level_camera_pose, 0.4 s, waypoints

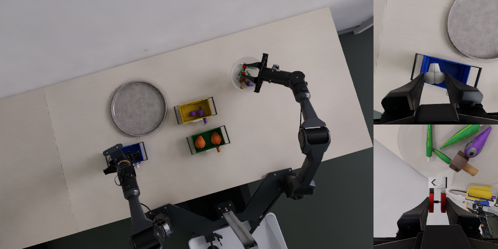R 260 1356 287, -82 49 30, -19 26 -95, 37. L -285 1374 -95, -29 94 19, 87 17 47, 45. Camera 1481, 0 100 4, 100 0 0
R565839322418549530481526405037 L429843226471594519587517547045

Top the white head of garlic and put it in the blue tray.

R564834321420550531491541409034 L427848226474595516591518538035
